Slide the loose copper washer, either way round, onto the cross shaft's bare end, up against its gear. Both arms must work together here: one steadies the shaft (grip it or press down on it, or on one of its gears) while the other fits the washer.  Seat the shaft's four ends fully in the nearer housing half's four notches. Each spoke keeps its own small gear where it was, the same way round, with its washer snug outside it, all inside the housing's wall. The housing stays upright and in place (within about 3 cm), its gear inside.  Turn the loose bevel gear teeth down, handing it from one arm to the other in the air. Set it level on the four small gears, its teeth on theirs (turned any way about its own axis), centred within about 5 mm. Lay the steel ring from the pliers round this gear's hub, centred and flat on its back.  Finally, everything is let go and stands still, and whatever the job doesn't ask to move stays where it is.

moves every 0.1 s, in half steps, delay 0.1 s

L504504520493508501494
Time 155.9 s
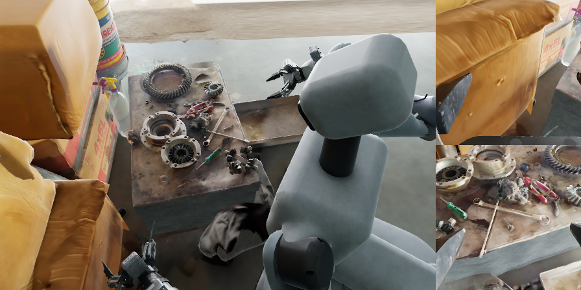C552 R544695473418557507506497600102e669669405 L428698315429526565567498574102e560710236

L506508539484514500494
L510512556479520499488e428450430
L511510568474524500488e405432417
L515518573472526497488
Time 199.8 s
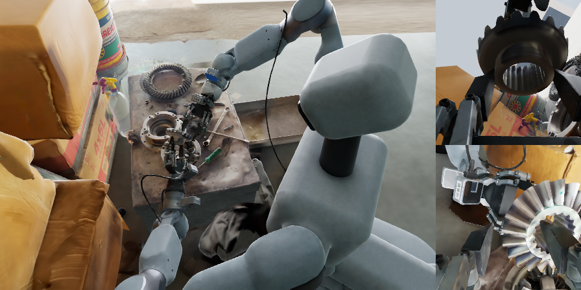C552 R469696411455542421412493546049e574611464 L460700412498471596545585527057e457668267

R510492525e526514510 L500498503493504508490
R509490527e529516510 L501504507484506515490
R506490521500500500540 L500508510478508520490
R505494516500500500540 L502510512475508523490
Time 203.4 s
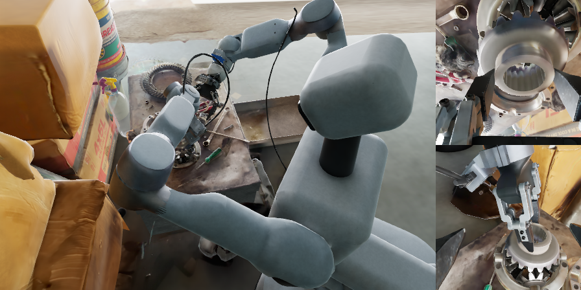C552 R474692432455542421412493547101e583618468 L460716426484593532427511433057e462612319

R499500511 L480508498486500514490
R499500511 L487508500489500512490
R499500511 L486504499497498505490e494520505
R500500513 L477500493498494504490e487528493
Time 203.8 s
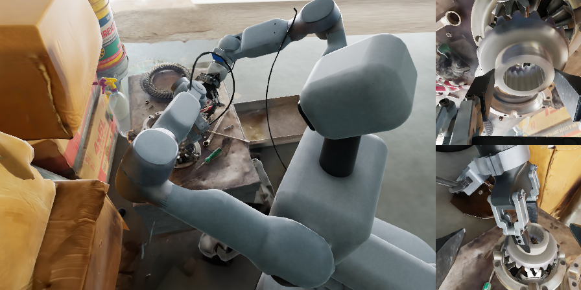C552 R474692433455542421412494547101e583618468 L460717426479594526425501434057e462615323

R500500510e507512505 L483502495
R499500506e507510505 L487502497
R499500506 L483502495
R499502506 L486500499
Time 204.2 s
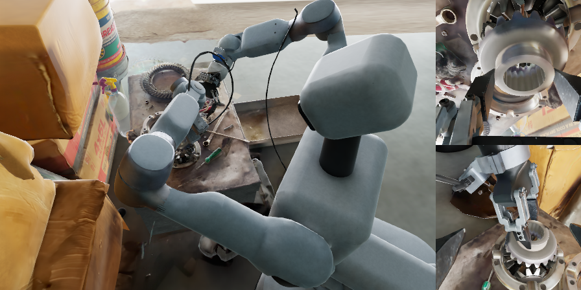C552 R474692434455542421412493547101e583619468 L458717426478594526425501433057e461618322

R501502504 L490500498
L496500498
hold
hold
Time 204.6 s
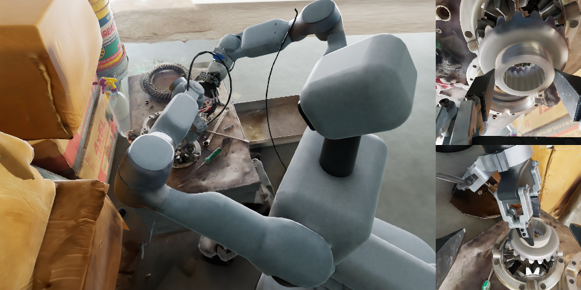C552 R474692435455542421412493547101e582619468 L457717426477594525426500432057e461618322

hold
R499518514506500495500e490500500
R495568551522502480500e465498498
R494620597539506463500e432498493
R494650646555510450500e406504486
R499654686567514443500e390512481
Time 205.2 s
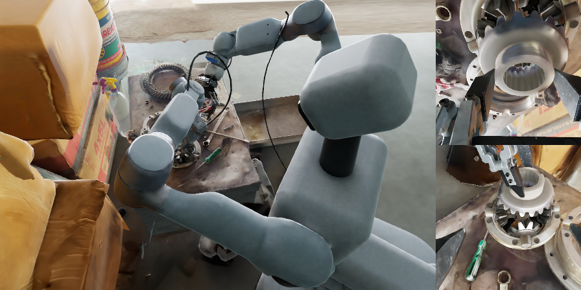C552 R474710449464566434412501548101e574619467 L457717426477594525426500432057e461618322

R498630705573516447500e383522473
R494590703572516455500e390530468
R491554680566516464500e404534467
R488524638552514476500e425530471
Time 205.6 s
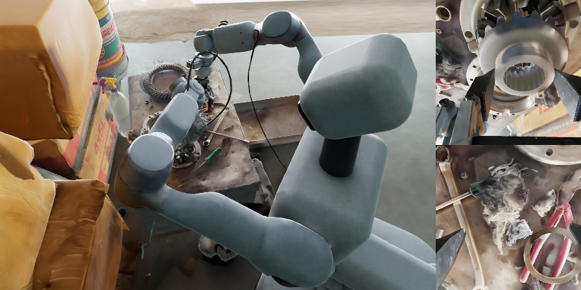C552 R475735489492598480420505560101e552624462 L457717426477594525426500432057e461618322

R489508581530508486500e452522479
R494502533513504494500e480512491
R496500508
R496500498
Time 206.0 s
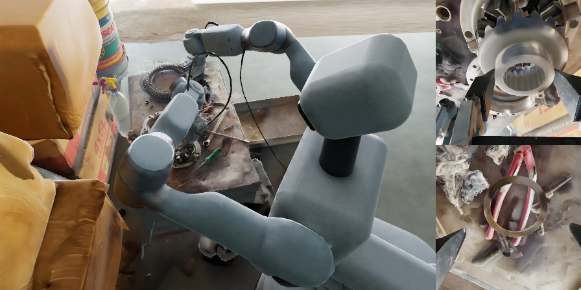C552 R474737504501600500424500565101e543627458 L457717426477594525426500432057e461618322

hold
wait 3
R497510497 L503510497
R499518498 L506518495
R500524497 L508524494
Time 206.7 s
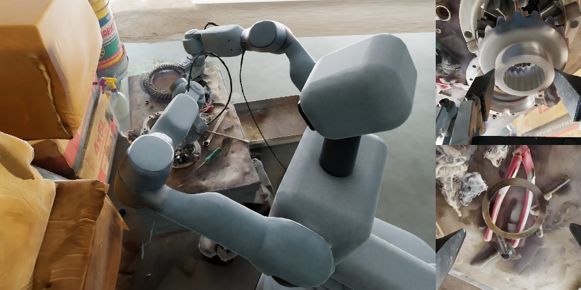C552 R473738504501600501424500565101e543628458 L457717426477594525426500432057e460619322

R500522500 L506524495e487536497
R499520498 L502520496e486540496
R497522500 L506518501
R497522500 L505512503
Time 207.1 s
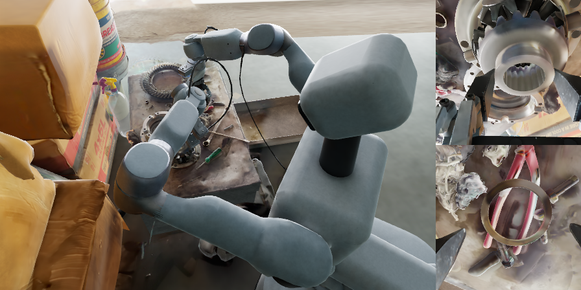C552 R474743504501600501424500564101e542630459 L458722425477594525427500432057e458624321

R499522498 L501510502
R499520498 L501510502e493526498
R499522498498498501500 L500512500e492530499
R497522500 L503512500
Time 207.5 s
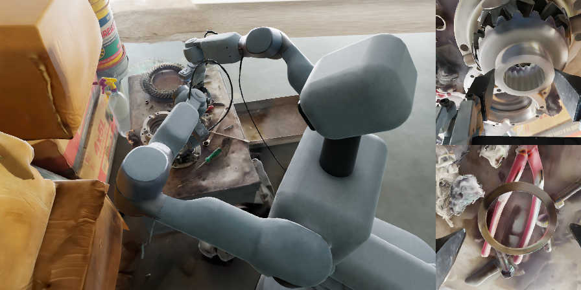C552 R473747503501600500423500564101e541633458 L458724425476594525426500432057e458627321

R498522501 L501508502
R498516501 L501504502
R498510501 Le496520498
R497504500500502500477 Le496518498
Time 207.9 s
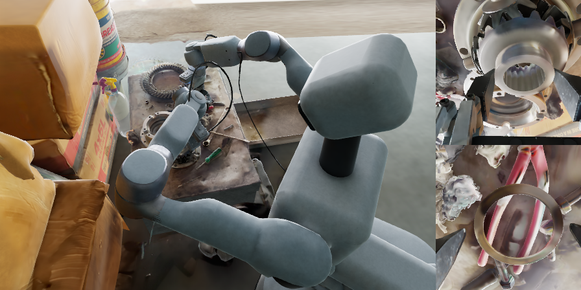C552 R473751503501600500423500564101e540636458 L458725425477594525426500432057e457630321

R497502500500500500477
R498500501498500501484
R500500500498500501495
R500500500500502500495
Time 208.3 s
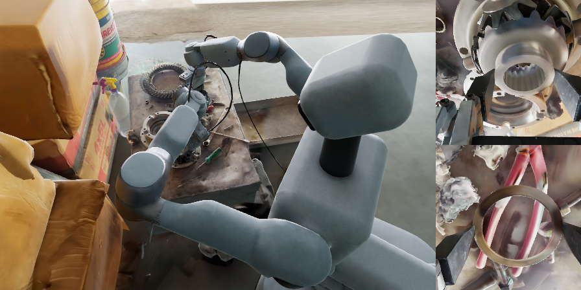C552 R473752503500600500423500564084e540636458 L458725425477594525426500432057e457631321

R503500500500502500495
R500490500500500500505
R501480502
R501472502
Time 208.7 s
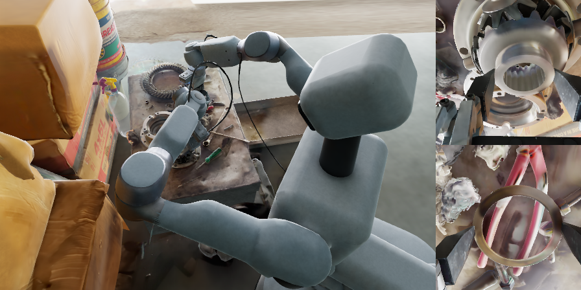C552 R473751503500600500423500564084e540636458 L458725425477594525426500432057e457632321

R501472502
R501474502 Le496518498
R503476503 Le496520498
R504484502
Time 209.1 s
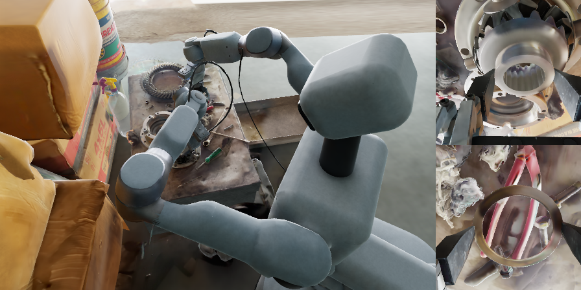C552 R473745503500600500423500564084e541632458 L458725425477594525426500432057e456633321

R504486502
R503484500
R503482503
R503484503
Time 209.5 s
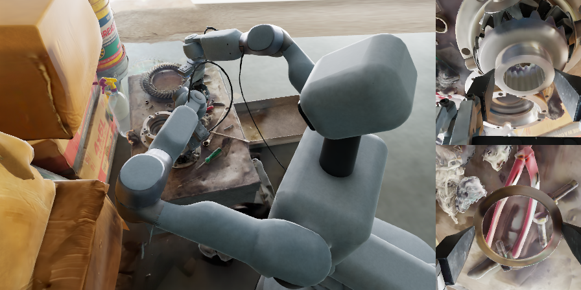C552 R473742503500600500423500564084e542630458 L458725425477594525426500432057e456634320

R504486502
R503486503 Le497514500
R503486503 Le497514500
R503488503
